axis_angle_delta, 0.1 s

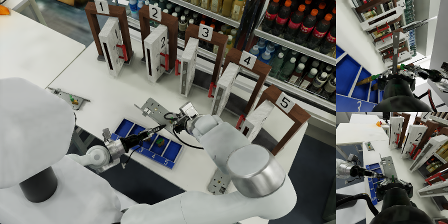R 479 -84 167, 28 59 -76, 94 -34 9, 9. L 456 -49 116, 85 -53 0, -21 -34 92, 20. Camera -13 -343 1179, 44 25 -86, 50 -87 0

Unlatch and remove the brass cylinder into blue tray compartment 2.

right position: 0.1 -0.2 -0.1; rotation: -0.20 -0.40 0.89 9.0; gripper: 0.0
left position: -0.1 -0.1 -0.1; rotation: -0.18 -0.74 -0.65 0.1; gripper: 0.0
